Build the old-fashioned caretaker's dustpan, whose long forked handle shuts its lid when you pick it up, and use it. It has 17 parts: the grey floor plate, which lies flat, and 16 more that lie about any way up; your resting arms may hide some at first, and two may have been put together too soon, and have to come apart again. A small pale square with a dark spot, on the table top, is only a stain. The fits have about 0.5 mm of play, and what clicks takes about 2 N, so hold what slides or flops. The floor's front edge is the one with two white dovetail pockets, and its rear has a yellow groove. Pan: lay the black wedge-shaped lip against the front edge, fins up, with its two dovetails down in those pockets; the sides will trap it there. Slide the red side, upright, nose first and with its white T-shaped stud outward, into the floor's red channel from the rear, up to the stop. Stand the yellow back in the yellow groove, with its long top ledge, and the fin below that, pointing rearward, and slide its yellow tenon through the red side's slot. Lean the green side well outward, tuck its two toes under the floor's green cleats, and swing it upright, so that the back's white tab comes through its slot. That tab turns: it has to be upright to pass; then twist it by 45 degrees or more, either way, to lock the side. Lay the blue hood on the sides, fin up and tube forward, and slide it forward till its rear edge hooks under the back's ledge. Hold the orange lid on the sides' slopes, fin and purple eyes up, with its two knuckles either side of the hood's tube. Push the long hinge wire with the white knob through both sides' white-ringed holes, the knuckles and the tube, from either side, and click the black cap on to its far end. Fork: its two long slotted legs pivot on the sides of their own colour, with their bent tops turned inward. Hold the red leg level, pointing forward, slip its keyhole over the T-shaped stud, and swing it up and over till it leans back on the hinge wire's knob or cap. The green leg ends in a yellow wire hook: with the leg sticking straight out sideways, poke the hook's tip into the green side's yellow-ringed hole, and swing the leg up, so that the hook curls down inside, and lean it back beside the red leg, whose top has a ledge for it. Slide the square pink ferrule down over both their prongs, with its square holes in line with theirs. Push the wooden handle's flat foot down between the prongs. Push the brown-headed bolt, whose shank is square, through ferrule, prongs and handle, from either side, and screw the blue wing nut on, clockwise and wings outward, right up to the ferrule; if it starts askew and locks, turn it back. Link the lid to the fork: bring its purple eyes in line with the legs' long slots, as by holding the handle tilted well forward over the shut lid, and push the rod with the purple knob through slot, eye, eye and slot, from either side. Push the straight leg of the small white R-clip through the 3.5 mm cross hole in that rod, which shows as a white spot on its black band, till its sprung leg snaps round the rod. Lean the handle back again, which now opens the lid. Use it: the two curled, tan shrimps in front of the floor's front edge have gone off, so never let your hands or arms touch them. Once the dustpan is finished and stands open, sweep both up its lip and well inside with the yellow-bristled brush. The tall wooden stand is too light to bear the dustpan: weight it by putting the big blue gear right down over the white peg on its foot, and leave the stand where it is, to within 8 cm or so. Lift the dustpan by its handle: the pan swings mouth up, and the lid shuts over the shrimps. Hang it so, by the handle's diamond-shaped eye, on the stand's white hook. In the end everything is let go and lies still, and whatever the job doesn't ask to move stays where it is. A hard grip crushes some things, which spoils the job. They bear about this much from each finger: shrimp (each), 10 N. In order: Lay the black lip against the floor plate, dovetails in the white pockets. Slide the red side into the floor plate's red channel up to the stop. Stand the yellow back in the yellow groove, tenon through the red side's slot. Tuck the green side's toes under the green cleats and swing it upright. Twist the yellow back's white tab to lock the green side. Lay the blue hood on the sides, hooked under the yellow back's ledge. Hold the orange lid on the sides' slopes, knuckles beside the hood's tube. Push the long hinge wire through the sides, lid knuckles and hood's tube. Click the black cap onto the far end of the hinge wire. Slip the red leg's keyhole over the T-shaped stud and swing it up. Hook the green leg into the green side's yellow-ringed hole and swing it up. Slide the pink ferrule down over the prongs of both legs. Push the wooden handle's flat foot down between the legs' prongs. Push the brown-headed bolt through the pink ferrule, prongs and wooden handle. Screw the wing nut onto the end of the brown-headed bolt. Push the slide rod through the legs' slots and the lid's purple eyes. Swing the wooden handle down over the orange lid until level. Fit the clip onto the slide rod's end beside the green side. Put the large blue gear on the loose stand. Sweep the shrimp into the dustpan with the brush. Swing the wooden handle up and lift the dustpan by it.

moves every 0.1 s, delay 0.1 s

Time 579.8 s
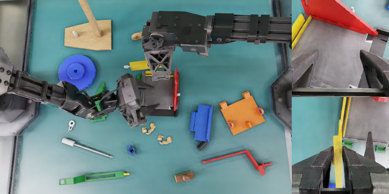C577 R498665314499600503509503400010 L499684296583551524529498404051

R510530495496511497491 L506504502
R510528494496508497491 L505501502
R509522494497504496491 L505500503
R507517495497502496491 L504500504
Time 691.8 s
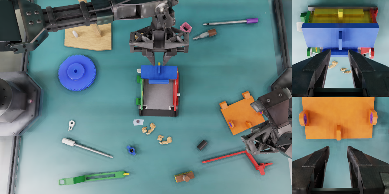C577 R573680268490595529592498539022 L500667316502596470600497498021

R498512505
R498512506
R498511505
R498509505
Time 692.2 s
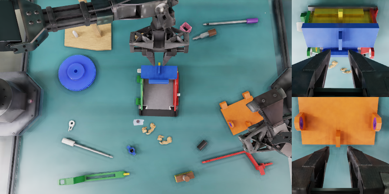C577 R573685270489595529591498541022 L500667316502596470600497498021

R498508504
R498507504
R499507504
R499508504
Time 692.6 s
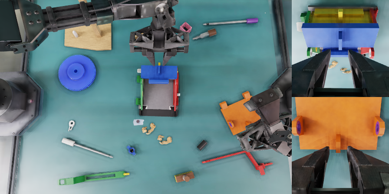C577 R572688270489595529591498541022 L500667316502596470600497498021

R499507504
R499504503
R499502503
R500501502
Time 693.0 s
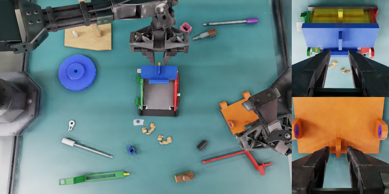C577 R572690271489595529591498541022 L500667316502596470600497498021

R500500502
R500500503
R500500502
R500500502
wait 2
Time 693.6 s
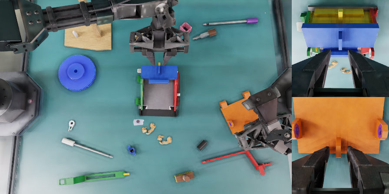C577 R572690271489595529592498540022 L500667316502596470600497498021

hold
R501500500501500500478
R500500500500500500478
R500500500500499500490
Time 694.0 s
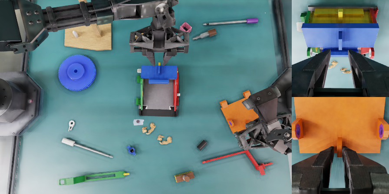C577 R572690271489595529592498539008 L500667316502596470600497498021

R500500500500499500495
R501500500501499500495
R500500499500499500495
R500492500
R500483500
R499475498
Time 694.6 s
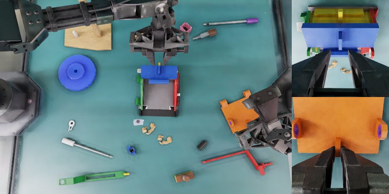C577 R573688272490595530592497539006 L500667316502596470600497498021

R496472496
R494479494
R494488495
R494494495
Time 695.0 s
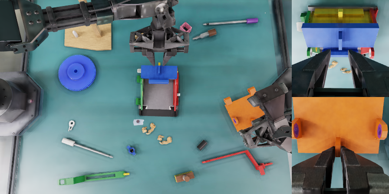C577 R573682272491595531592496539006 L500667316502596470600497498021

R493495495
R493495495
R494495495
R495496496
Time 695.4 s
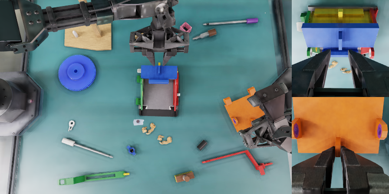C577 R573682272491595530592497539006 L500667316502596470600497498021

R497498497
R498499498
hold
hold
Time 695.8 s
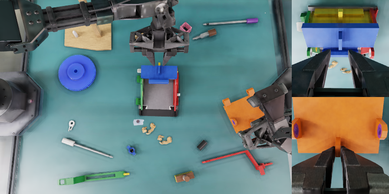C577 R572681271490595529592498539006 L500667316502596470600497498021

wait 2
R487496498502502500495 L500496497497493499540
R475492496505503501495 L500492494495487499540
R465491497508505501495 L499490493493485500536
R461492498509505501495 L497492495493486500517
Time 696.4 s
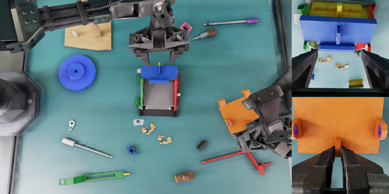C577 R566679270489594532593498538006 L501665314506594468600496508059

R459492498509506501495 L497494495493486500506
R472495499506504501495 L497497497496490500500
R472496501506504501495 L497498497495491501500
R467496502507505501495 L497498496494489501500
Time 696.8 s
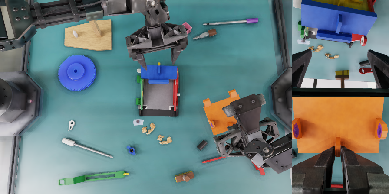C577 R554677268491591541594495533006 L501662312512592463597497522070

R460495503509507502495 L497497495493487501500
R472496503506505502495 L497498497495491501500
R472497503506505502495 L498499497495491501500
R467498505508506502495 L498499496494489502500
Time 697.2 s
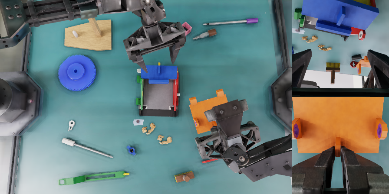C577 R543676269492587548596494527006 L500660311516590459594498534070

R460498507509507502495 L497497496493487502500
R472498506507505502495 L497499497495491501500
R471499508507506503495 L497500497495491501500
R466500509508507503495 L497499497494489502500
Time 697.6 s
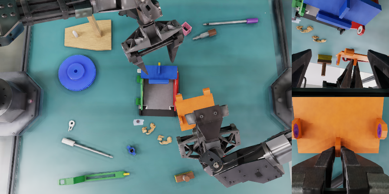C577 R531676270494583556598493520006 L500658310521588457589501545070

R460500511509508503495 L497499497492487502500
R472498510507506502495 L498500498494491502500
R473500511507506503495 L498501498494491502500
R468502513509507504495 L497501497493490502500
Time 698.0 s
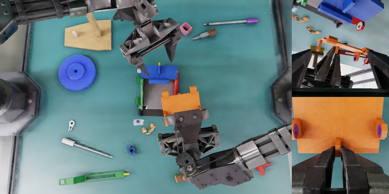C577 R519678273498577564599493512006 L500657308526585453583506556070

R462503516510509504495 L497500497492488502500
R474500514507507503495 L497502498494491502500
R474500516508507504495 L497502498493489503500
R472502517509508504495 L497502497491486503500
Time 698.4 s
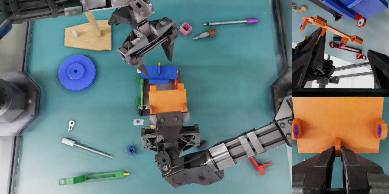C577 R508681277502570571600494503006 L500655307531582451575511565070

R476502515508507504495 L498502498492488503500
R487498511505505503495 L498502499491486503500
R494494504502502503495 L497503498490483504500
R497492501 L496503498488481504500
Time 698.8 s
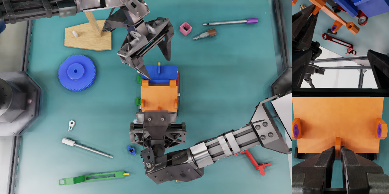C577 R503683281505566575600495497006 L500654307536578450565518574070

R497492501 L496504499487481504500
R497492501 L495506500487480505500
R497492501 L495507501487480505500
R499494501 L494508501487480505500
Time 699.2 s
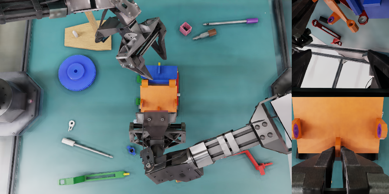C577 R503683281505565576600496497006 L499654306546573449546530584070

R499494500 L494509502487481506500
R499495500 L493511502487480506500
R499495500 L493512503488481506500
R499496500 L492514504487480507500
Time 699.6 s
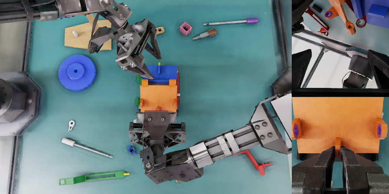C577 R503683281505565576600497497006 L498654307554569451524543587070

R499496500 L491515504487480507500
R500498500 L490515505488481507500
L491516504489483507500
L492515503491486506500
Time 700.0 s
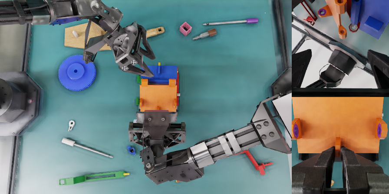C577 R502682281504565576600498497006 L496657308560566456502554584070

L492514503492488505500
L492514502492489505500
L492514503492489505500
L492515503492490505500
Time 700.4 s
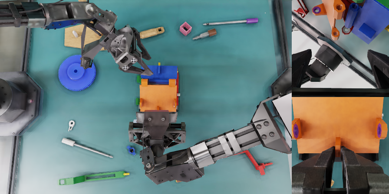C577 R502682281504565576600498497006 L495659309564565460489560580070

L493513501494493504500
L495511500496496504500
L497509499497497503500
L497509499497498503500
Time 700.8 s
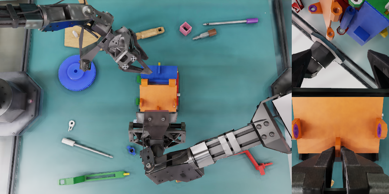C577 R502682281504565576600498497006 L494660310565565462483562577070

L496509498497499503500
L496509497497499503500
L497508498497499502500
L498506499
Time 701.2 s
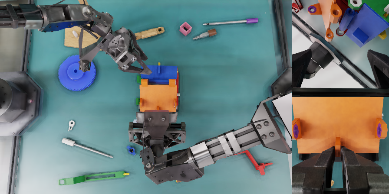C577 R502682281504565576600498497006 L493660310565566461482563576070

L499506500
L500505500
L500503499
hold
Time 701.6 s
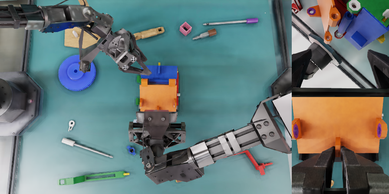C577 R502682281504565576600498497006 L493662310565565461481564575070

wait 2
R500503501
R500505503
R500504502501501500495
R500505503
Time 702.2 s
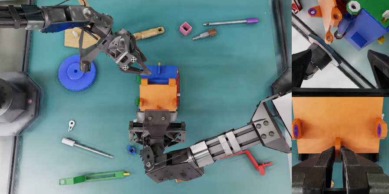C577 R502682281504565576600498497006 L493662310564566461481564574070

R500508504
R501509503
R501509502
R501507501
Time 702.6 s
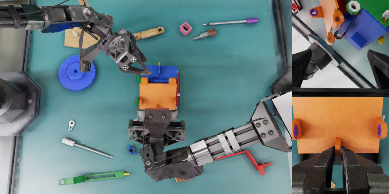C577 R502682282504565576600499496006 L493662310564565461481564574070

R501507501
R501507501
R501507501
R502506501
R501504500
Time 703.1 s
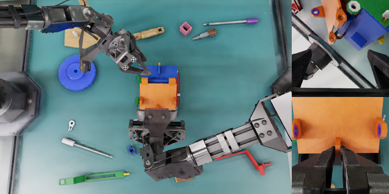C577 R502683282504565576600498496006 L493662310564565461481564574070

R501502500
hold
hold
hold
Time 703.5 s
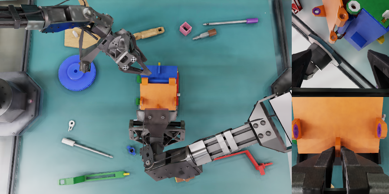C577 R502684282505565576600498496006 L493662310564566461481564574070

R500504500500500501495
R500507500
R501506500
R501507500
R501508500
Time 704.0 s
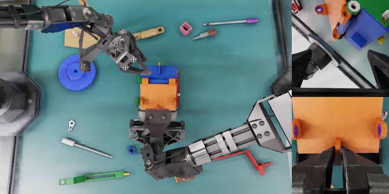C577 R502685283504564576600499496006 L493662310564566461481564574070

R501508499
R501509499
R501507500
R501505500
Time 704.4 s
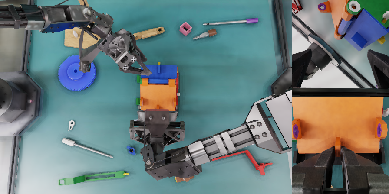C577 R502688283504564576600499496006 L493662310564566461481564574070

R501503500
hold
hold
hold
L496489495503506498462
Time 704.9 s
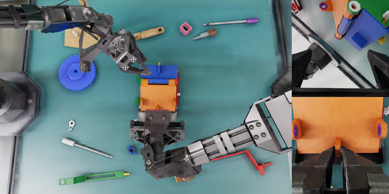C577 R502689283504564576600499496006 L493662310564566461481564574070

L492478490506512496462
L489472485508516495475
L489470483510518494494
L491475480511519493500
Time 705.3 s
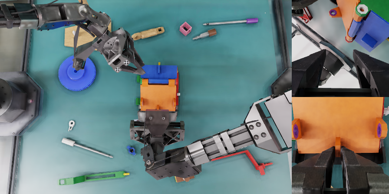C577 R502689283504564576600499496006 L489657306560566456493560580033

L492479478512520493500
L492484477512520494500
L492485477512520494500
L491487478511520494500
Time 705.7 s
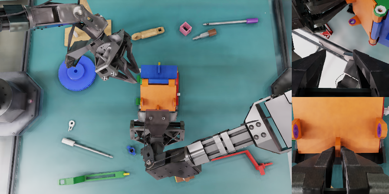C577 R502689283504564576600499496006 L484652298552569450519547586032

L491489479511520493500
L491491479512519493500
L491492480512519494500
L489493479511520494500
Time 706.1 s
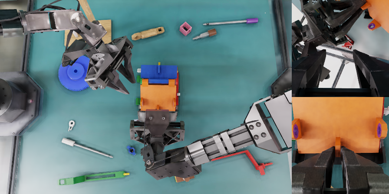C577 R502689283504564576600499496006 L480651291544573448542534584032

L488495480510520494500
L488496481510520494500
L487498481511520494500
L486499482510520494500
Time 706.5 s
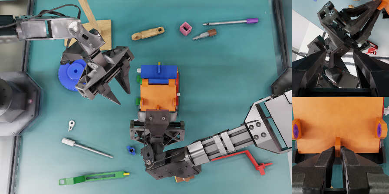C577 R502689283504564576600499496006 L477650285537576447561523576032

L485500482510520495500
L485500483510520495500
L485501483510520494500
L486501485509520494500
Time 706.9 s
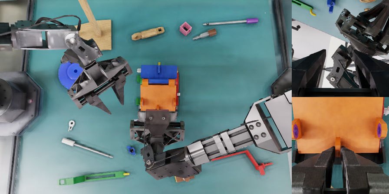C577 R502689283504564576600499496006 L471651278528580448581509558032

L485502485509520495500
L485502486509520495500
L485502486509521494500
L485503488509521494500
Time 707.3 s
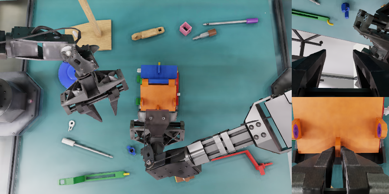C577 R502689283504564576600499496006 L467652274522584450592500539032

L485503488509521494500
L485503489508521494500
L485503489508521495500
L485504490508521495500
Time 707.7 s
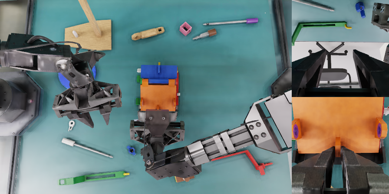C577 R502689283504564576600499496006 L461653270515587453599491514032

L485505491508521495500
L486504492508521494500
L486505492508521495500
L486505493507522495500
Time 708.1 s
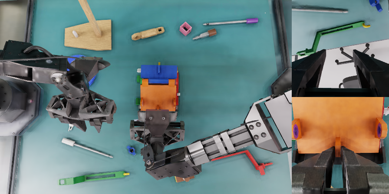C577 R502689283504564576600499496006 L456655267509590458598485488032

L486505493507522495500
L487505494507521495500
L487505495507521494500
L487505495507522494500
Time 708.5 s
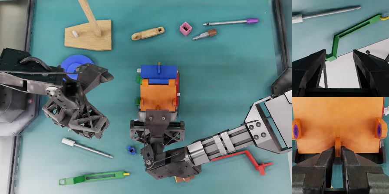C577 R502689283504564576600499496006 L452656264503593463590482461032

L487505496507522495500
L488506496507522495500
L488506497507522495500
L489506497506522495500
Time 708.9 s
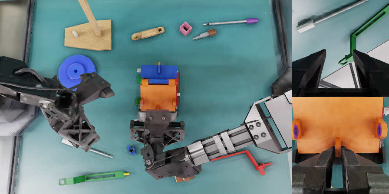C577 R502689283504564576600499496006 L447658263499595469576481438032

L488507498506522496500
L489507498506522496500
L489508498506522496500
L490508499506522496500
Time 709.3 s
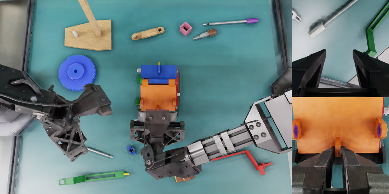C577 R502689283504564576600499496006 L443661261496597476556482419032

L491508499506522495500
L491508500506522496500
L491509500506523496500
L491510500506523496500
